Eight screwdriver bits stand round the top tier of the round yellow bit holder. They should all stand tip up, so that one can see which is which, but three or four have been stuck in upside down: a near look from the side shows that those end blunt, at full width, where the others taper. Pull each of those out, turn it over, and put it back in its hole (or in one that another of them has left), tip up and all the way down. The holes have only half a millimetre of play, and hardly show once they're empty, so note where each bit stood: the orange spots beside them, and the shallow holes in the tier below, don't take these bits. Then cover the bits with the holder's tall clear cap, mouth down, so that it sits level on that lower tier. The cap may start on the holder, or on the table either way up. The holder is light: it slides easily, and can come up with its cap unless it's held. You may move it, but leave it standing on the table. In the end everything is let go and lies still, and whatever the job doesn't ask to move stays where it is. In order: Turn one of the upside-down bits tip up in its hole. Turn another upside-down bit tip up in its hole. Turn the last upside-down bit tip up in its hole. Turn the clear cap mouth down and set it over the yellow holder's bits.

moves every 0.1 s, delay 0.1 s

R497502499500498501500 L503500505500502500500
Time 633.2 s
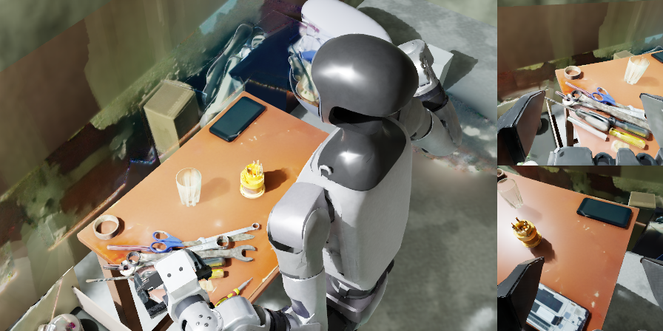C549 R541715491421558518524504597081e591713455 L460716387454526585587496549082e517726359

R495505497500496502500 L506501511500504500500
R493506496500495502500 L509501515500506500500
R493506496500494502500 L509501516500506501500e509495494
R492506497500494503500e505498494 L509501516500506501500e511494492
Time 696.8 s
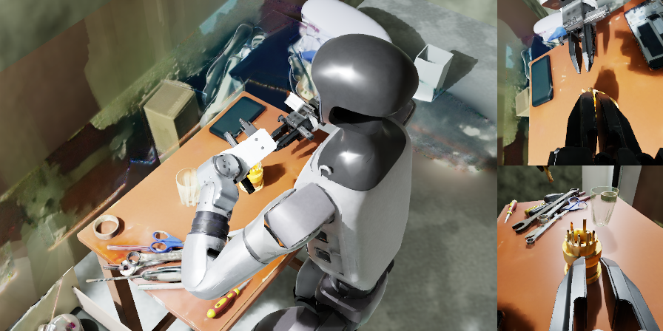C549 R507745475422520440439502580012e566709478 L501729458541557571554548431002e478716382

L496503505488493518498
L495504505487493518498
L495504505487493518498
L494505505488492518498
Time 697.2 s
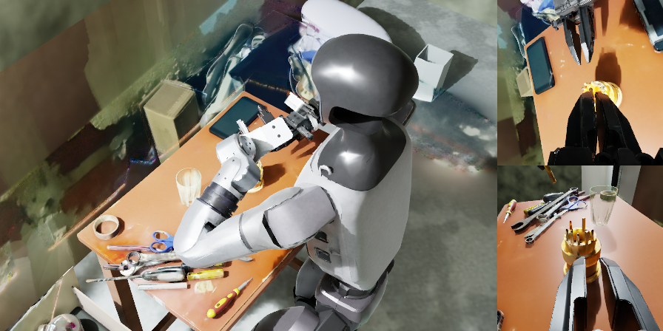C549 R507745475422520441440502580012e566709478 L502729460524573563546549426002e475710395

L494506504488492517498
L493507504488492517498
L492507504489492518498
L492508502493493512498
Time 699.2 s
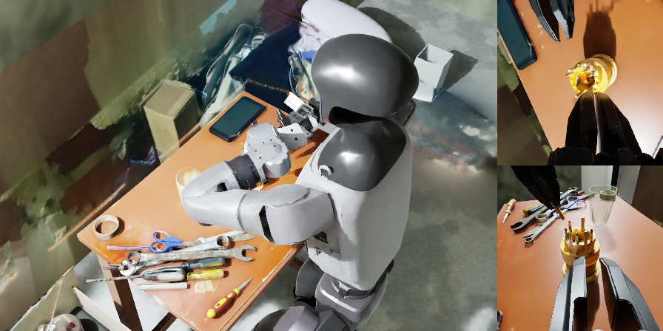C549 R507745476422520441440502580012e566709478 L501739460496588547539544419002e478704411

L497497505
L497496505
L497496505
L498497504
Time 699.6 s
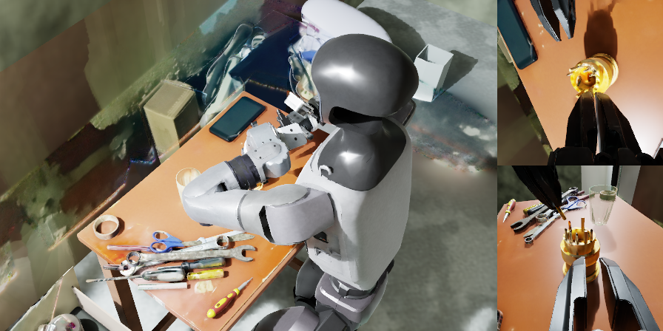C549 R507745476422520441440502580012e566709478 L501739461495588547539545420002e478704411

L499497503
L500499502
L500499501
hold
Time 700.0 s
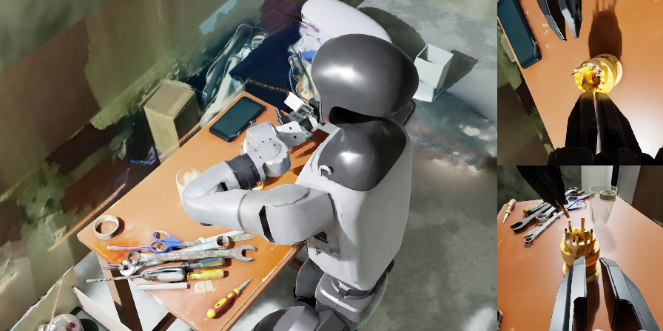C549 R507745476422520441440502580012e566709478 L501738462495588548540546421002e478705411

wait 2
L501501500
L503503500
L502505500
L501508499
L499508499
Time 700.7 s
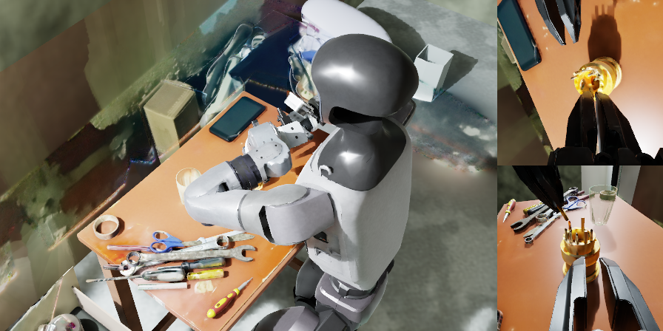C549 R507745476422520441440502580012e566709478 L502739462495587548540546421002e479705412

L499508499
L500506500
L500506500
L499506500
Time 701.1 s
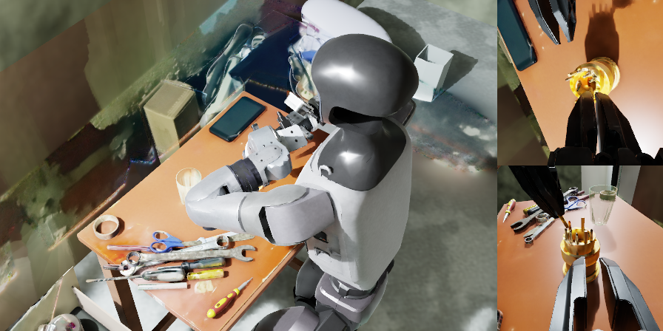C549 R507745476422520441440502580012e566709478 L501741462495587548540546421002e479707411

L500507499
L500506499e503509495
L500505499e503509496
L499503500
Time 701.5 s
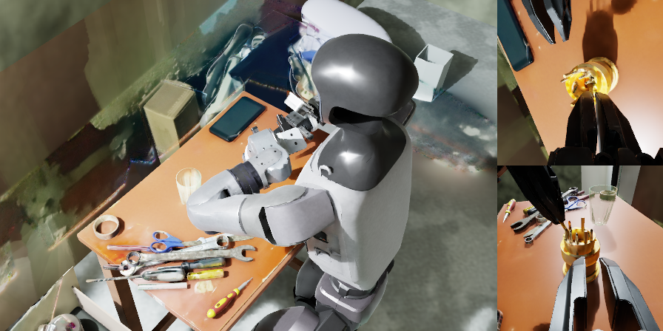C549 R507745476422520441440502580012e566709478 L501743462495587548540546421002e480709410

L500502500
L501502499
L501503498
L501503497
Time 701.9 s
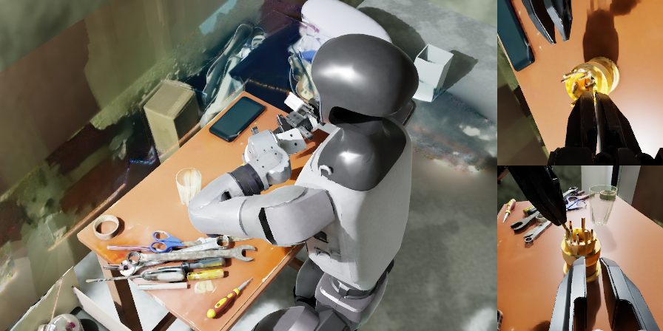C549 R507745476422520441440502580012e566709478 L501743462495587549540547421002e480710409

L502503496
L502503495
L502503495
L502502495e503507496
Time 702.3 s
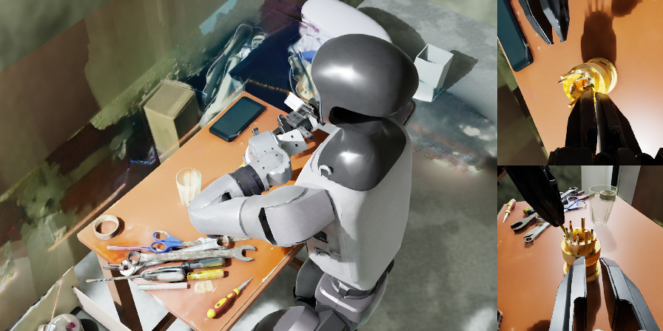C549 R507745476422520441440502580012e566709478 L502744462495587549540547421002e480710409

L502503495e503507496
L501502497
L501501498
L501501498
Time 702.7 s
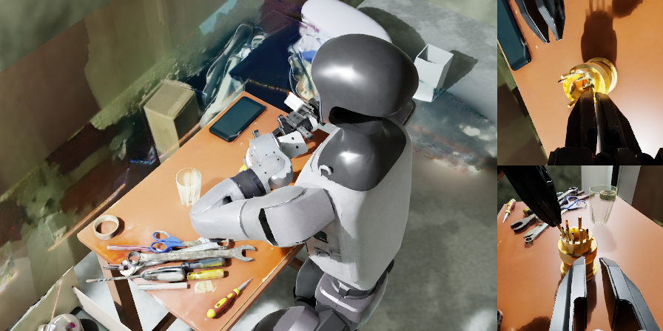C549 R507745476422520441440502580012e566709478 L502744460495587549540547421002e481712408

L501502498
L501501498
L501501499
hold
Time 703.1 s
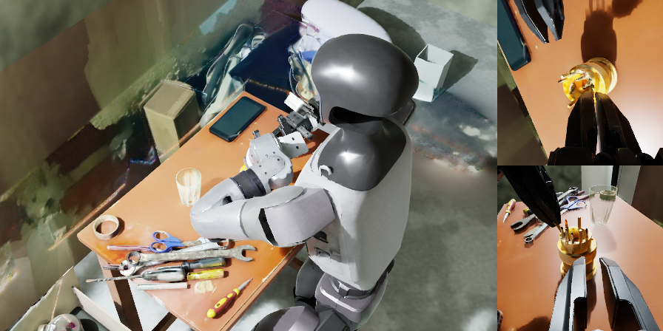C549 R507745476422520441440502580012e566709478 L502744460495587549540547421002e481712408

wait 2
L500501499496502497498
L499501500493504493498
L499501501491506490498
L499500501491506490498
